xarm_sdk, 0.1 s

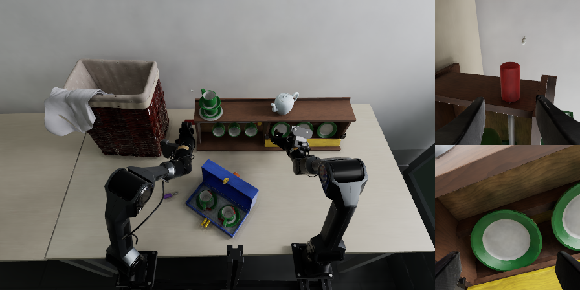R 465 -277 110, 91 2 -42, -14 -93 -35, 81. L 471 121 167, 95 -6 -31, 31 -1 95, 43. Camera -158 4 998, 55 0 -83, -3 -100 -3
right.set_servo_cartesian([465.3, -276.8, 110.4, -140.6, -56.7, -42.9])
right.set_gripper_position(693)
left.set_servo_cartesian([471.3, 120.6, 166.8, 107.8, 0.5, 86.7])
left.set_gripper_position(369)

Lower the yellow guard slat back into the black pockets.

right.set_servo_cartesian([430.4, -317.4, 109.5, -163.4, -56.2, -20.5])
right.set_gripper_position(561)
left.set_servo_cartesian([471.3, 120.6, 166.9, 107.8, 0.5, 86.7])
left.set_gripper_position(375)
